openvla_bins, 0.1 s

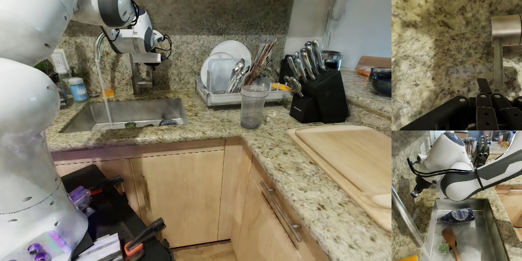R -243 -364 1132, 1 40 92, -100 -2 2, 0. Camera 531, 0 -88 -47

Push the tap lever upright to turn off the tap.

126 127 129 128 128 128 0
